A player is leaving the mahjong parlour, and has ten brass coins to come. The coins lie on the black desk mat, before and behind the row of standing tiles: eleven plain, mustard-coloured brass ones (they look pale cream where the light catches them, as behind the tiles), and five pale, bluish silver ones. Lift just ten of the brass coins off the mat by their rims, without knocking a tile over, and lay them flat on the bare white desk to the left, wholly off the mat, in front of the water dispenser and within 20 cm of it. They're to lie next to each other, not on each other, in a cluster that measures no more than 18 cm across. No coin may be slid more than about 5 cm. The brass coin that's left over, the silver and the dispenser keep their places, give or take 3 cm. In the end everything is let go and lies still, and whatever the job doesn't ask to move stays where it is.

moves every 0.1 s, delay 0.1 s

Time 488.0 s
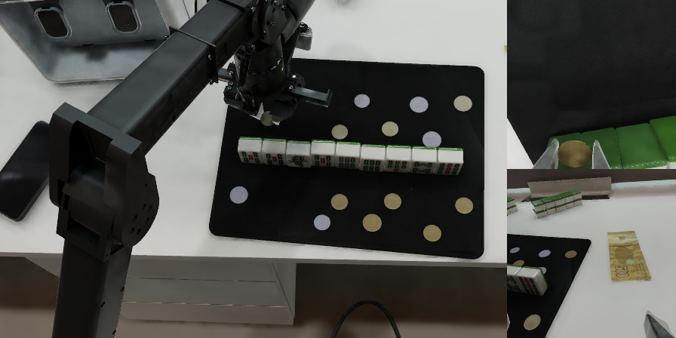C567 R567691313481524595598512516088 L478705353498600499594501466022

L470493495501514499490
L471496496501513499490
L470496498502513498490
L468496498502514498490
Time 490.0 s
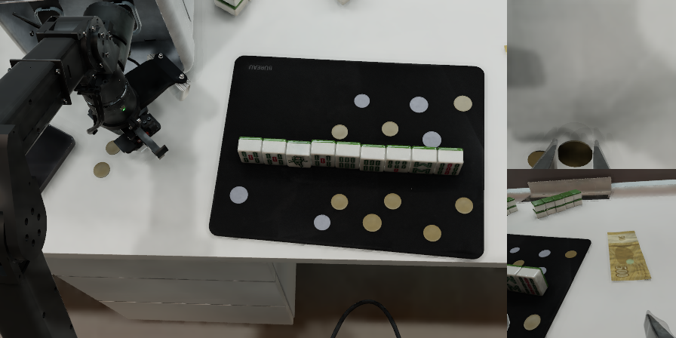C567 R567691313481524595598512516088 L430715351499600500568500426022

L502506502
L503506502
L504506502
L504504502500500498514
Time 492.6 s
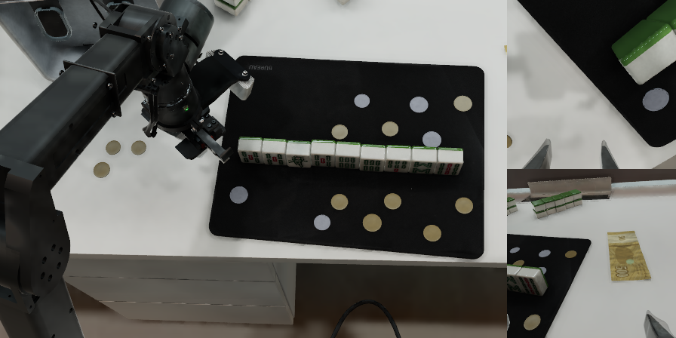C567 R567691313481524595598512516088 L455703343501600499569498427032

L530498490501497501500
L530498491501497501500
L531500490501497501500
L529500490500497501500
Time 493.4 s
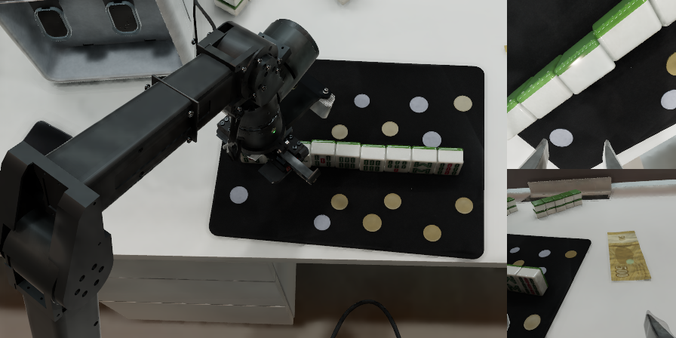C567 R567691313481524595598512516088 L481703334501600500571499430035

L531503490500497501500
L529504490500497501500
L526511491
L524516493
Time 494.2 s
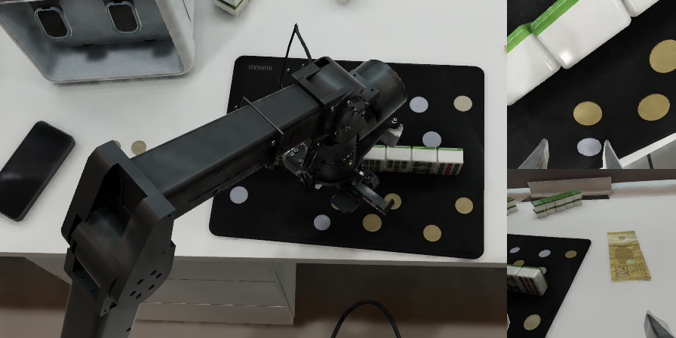C567 R567691313481524595598512516088 L500710326500600498573499432035

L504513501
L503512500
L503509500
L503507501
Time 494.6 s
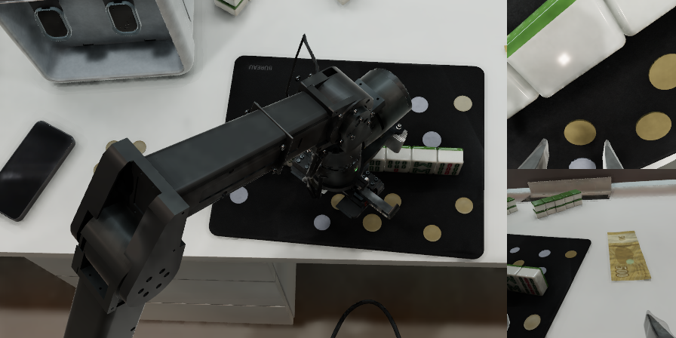C567 R567691313481524595598512516088 L501715326500600499574499432035

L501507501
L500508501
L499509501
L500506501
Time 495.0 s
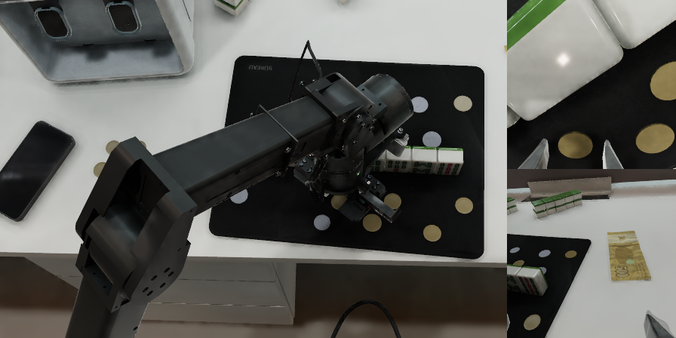C567 R567691313481524595598512516088 L502717326500600499574499432035

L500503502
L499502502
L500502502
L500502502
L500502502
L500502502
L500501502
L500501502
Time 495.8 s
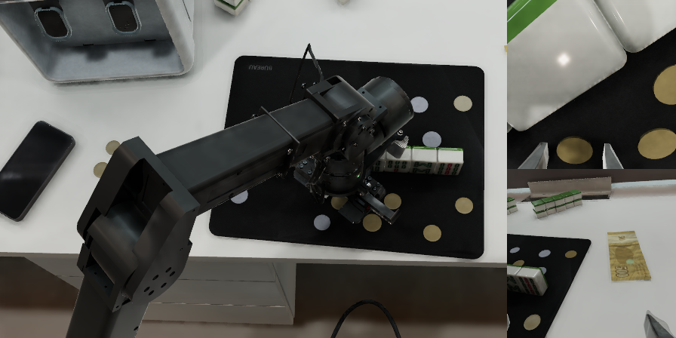C567 R567691313481524595598512516088 L502718326500600499574499432035

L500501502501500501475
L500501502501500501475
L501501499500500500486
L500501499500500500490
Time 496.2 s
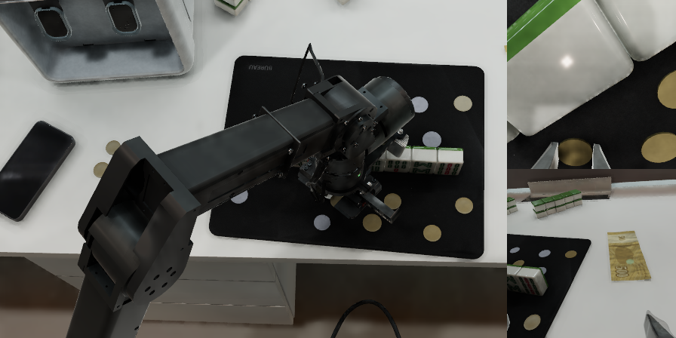C567 R567691313481524595598512516088 L502718327499600501574501432022

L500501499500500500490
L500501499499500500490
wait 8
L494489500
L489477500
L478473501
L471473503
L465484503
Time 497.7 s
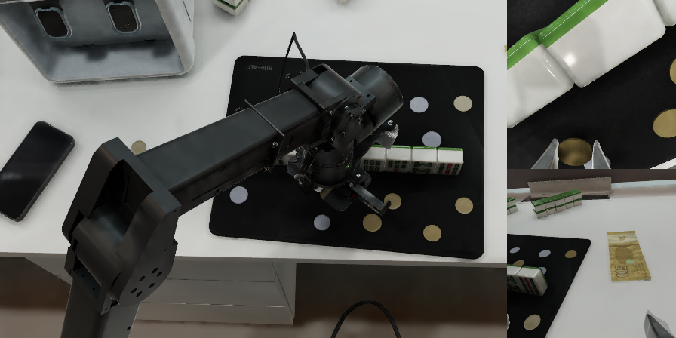C567 R567691313481524595598512516088 L497713328499600501574501433022

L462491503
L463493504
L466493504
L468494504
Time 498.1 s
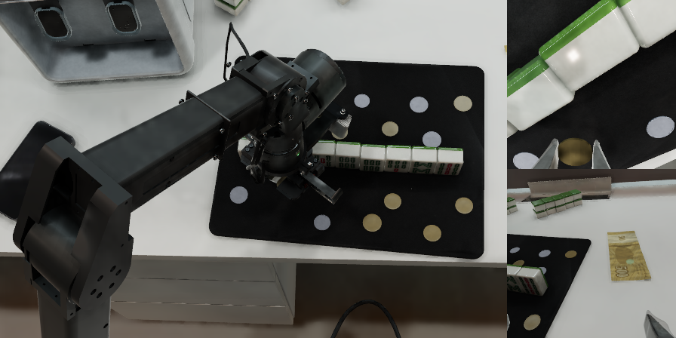C567 R567691313481524595598512516088 L482711331498600500575501434022

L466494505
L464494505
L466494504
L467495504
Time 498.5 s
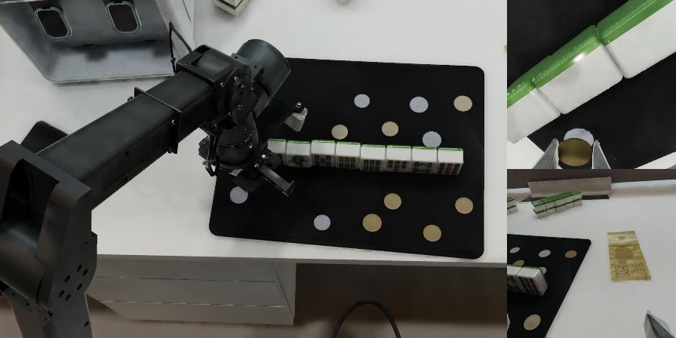C567 R567691313481524595598512516088 L468711334498600500575501434022

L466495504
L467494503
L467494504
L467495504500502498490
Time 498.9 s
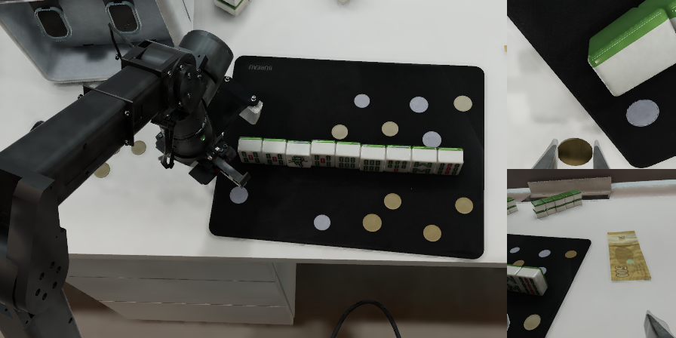C567 R567691313481524595598512516088 L455711337498600500575501434022

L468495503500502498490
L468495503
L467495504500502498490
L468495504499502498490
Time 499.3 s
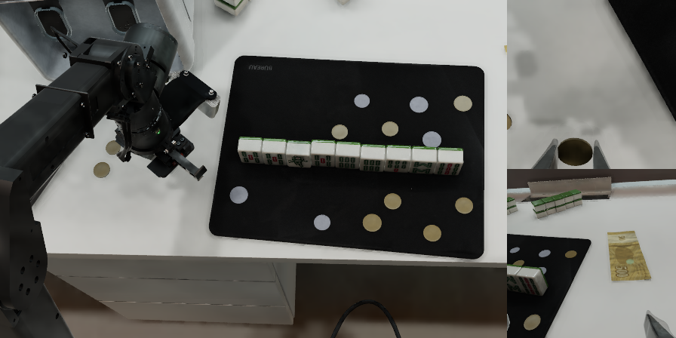C567 R567691313481524595598512516088 L441711340499600500575501434022

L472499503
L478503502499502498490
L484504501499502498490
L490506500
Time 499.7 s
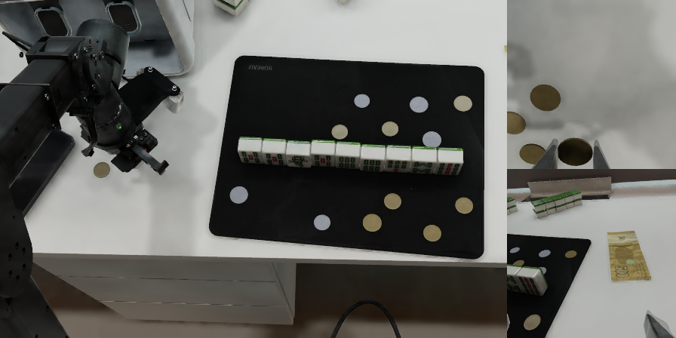C567 R567691313481524595598512516088 L430712343499600500575501434022

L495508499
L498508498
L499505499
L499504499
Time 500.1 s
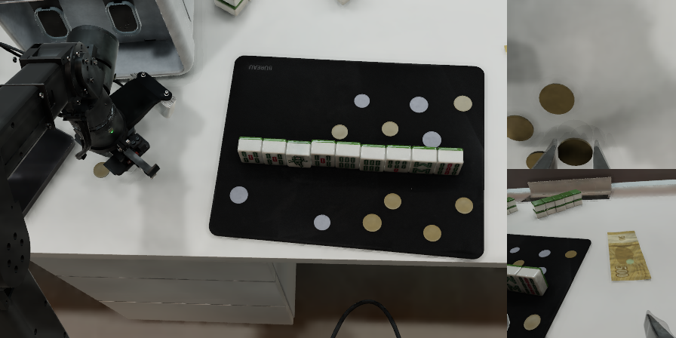C567 R567691313481524595598512516088 L427715343499600500574501433022

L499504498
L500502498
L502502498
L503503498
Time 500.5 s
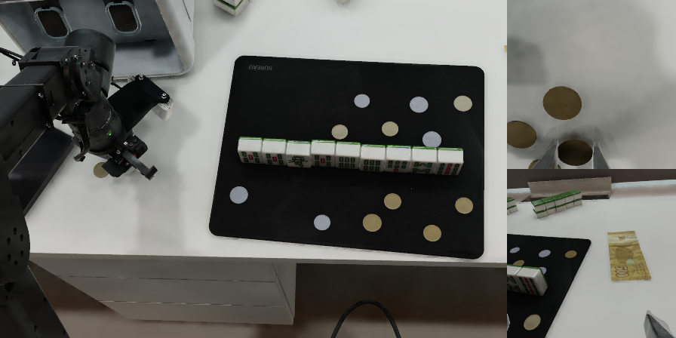C567 R567691313481524595598512516088 L425718344499600500574501433022

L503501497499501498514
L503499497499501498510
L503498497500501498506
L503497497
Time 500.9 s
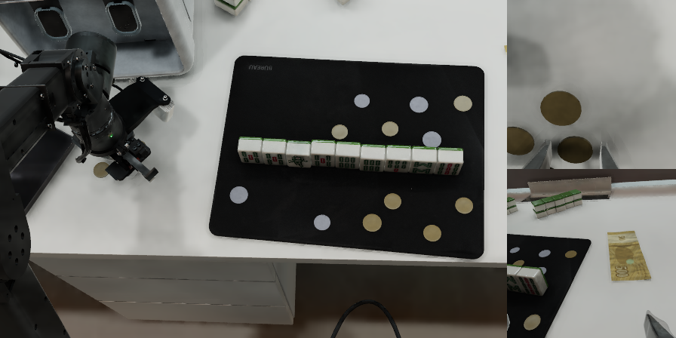C567 R567691313481524595598512516088 L425719344499600500574501433031

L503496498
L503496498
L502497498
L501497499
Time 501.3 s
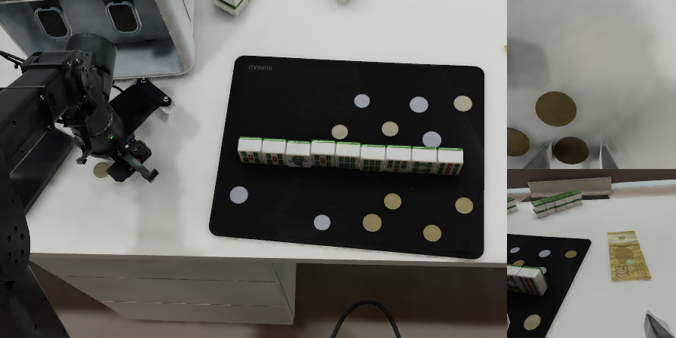C567 R567691313481524595598512516088 L426719343500600500574500432031

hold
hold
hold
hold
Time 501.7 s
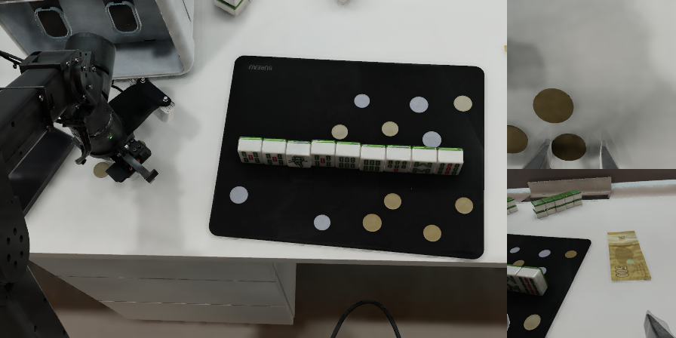C567 R567691313481524595598512516088 L426718343501600500573499432031

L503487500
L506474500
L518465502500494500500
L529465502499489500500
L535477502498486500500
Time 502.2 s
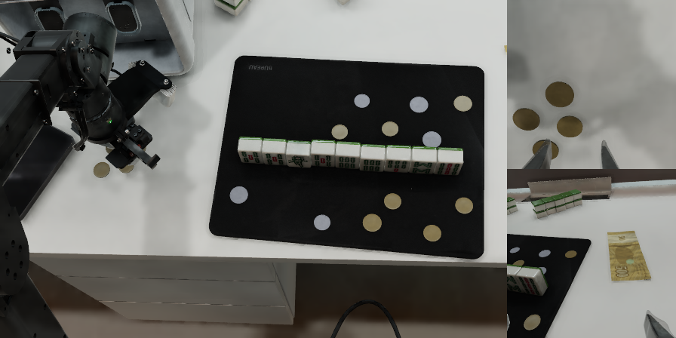C567 R567691313481524595598512516088 L430708345501600501576500435031

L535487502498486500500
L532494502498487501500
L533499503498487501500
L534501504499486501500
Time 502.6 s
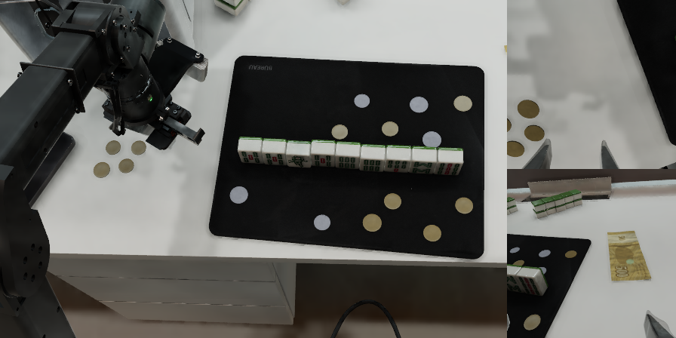C567 R567691313481524595598512516088 L445702346502600501584499446031

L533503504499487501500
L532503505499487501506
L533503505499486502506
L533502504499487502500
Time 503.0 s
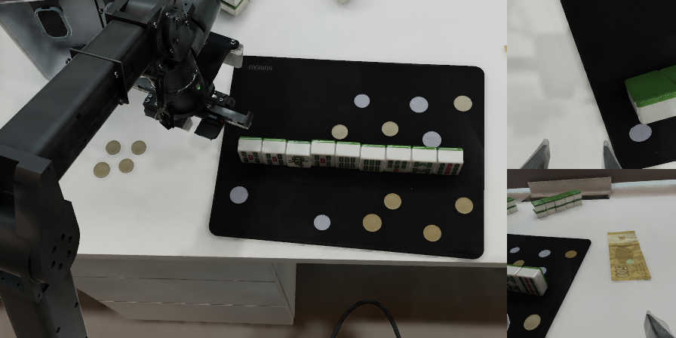C567 R567691313481524595598512516088 L458702347502600500591499459035

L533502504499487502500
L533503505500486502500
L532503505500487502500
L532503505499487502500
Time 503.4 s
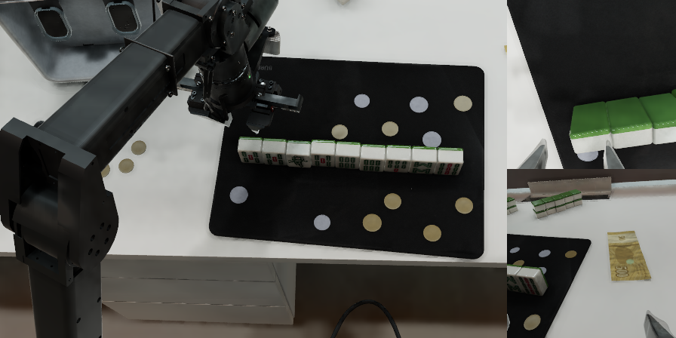C567 R567691313481524595598512516088 L473702349501600500596499473036

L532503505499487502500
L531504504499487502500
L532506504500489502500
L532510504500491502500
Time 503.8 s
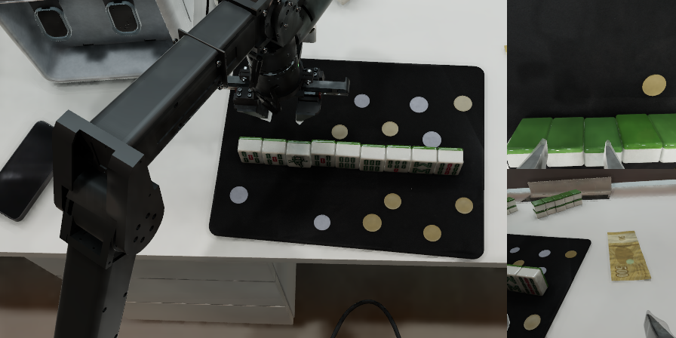C567 R567691313481524595598512516088 L487702351501600500599499487036

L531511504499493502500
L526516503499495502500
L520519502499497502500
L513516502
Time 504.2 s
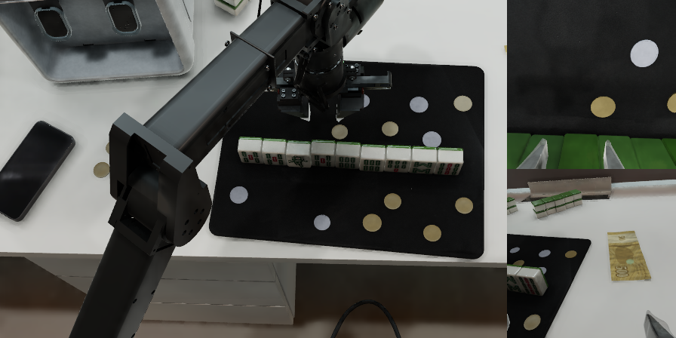C567 R567691313481524595598512516088 L499706352501600500600499494036

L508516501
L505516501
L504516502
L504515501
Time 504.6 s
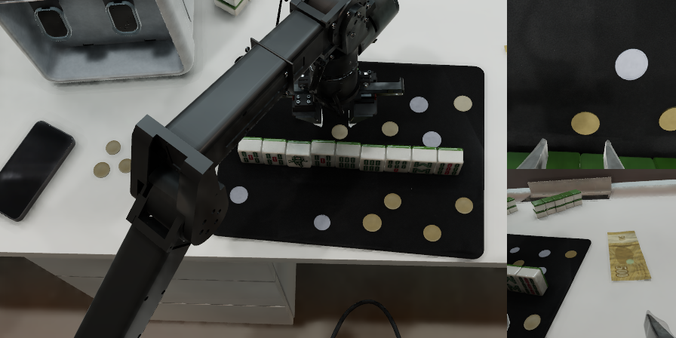C567 R567691313481524595598512516088 L502711352500600499600500495036

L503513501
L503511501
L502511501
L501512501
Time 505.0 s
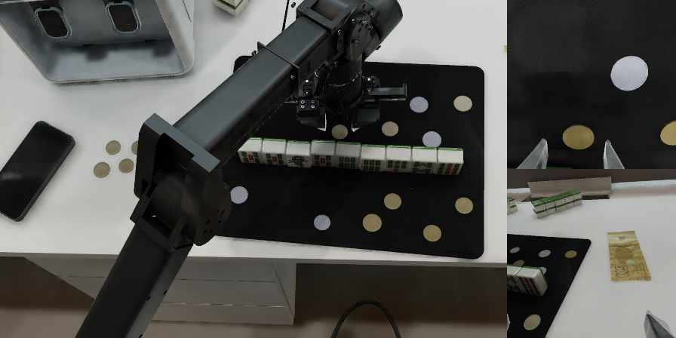C567 R567691313481524595598512516088 L503714352500600499600500495036

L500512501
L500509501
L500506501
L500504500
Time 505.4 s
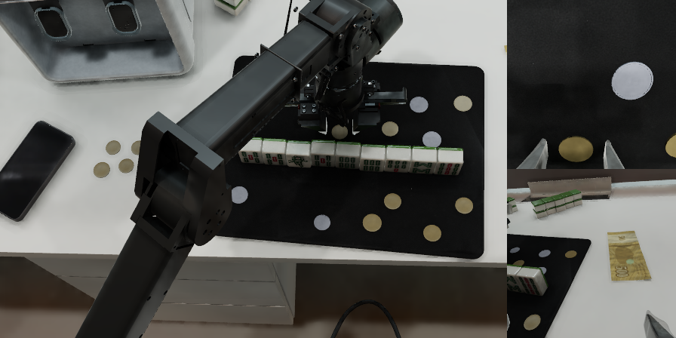C567 R567691313481524595598512516088 L504717352500600499600500495036

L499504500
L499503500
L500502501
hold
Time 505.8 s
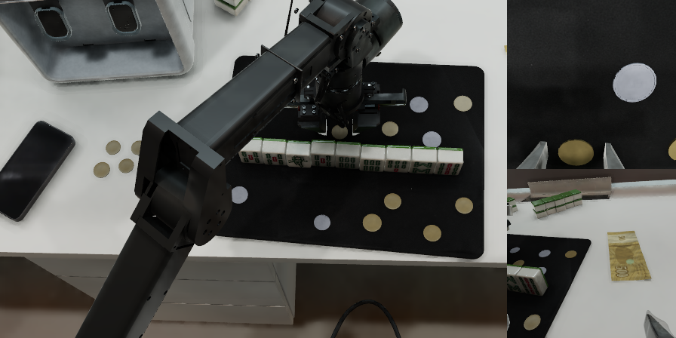C567 R567691313481524595598512516088 L504718352500600499600500495036

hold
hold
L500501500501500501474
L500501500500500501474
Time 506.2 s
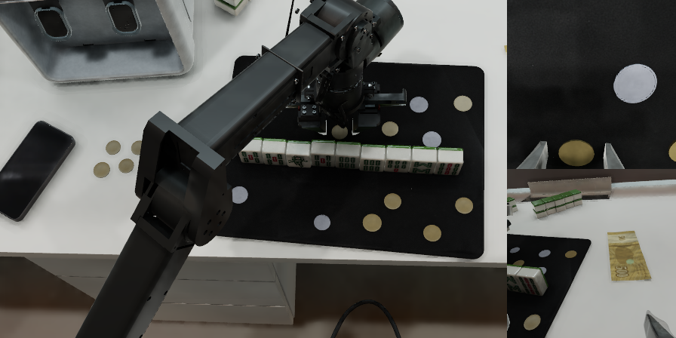C567 R567691313481524595598512516088 L504718352499600500600501495031

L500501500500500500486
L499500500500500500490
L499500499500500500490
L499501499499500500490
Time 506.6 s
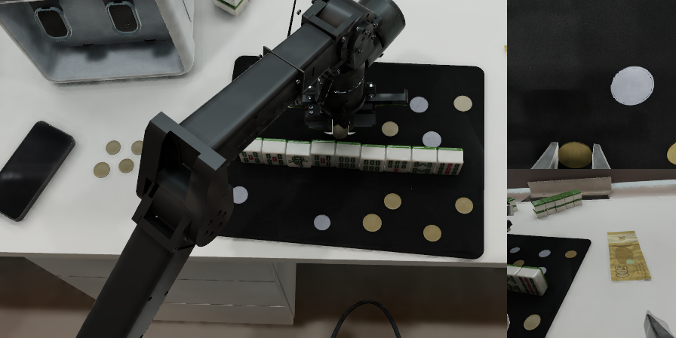C567 R567691313481524595598512516088 L504718353499600500600501495022

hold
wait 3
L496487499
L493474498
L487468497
